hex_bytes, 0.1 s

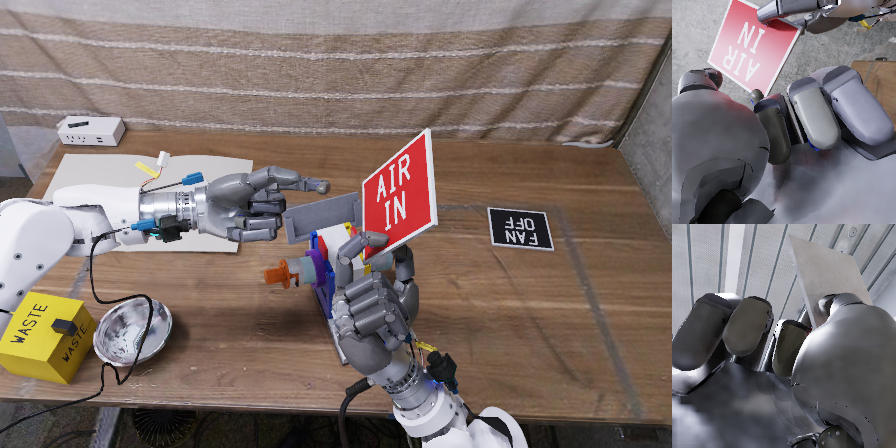R 64 412 349, 26 -79 56, 86 45 24, 3, tips -10 -160 228, -6 -166 227, 4 -138 136, 28 -137 128, 36 -151 114. L -30 410 424, 73 -48 -49, 66 66 34, 35, tips -57 146 222, -54 189 223, -24 140 124, -1 144 121, 16 150 113. Camera 824, 1 75 66, 100 -1 0

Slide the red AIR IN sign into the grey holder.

81F7AD8407D5804856FFF8008008008008008008008008008008008008008008007C480781C84A7FA7B7A36800800800800800800800800800800800800800800800
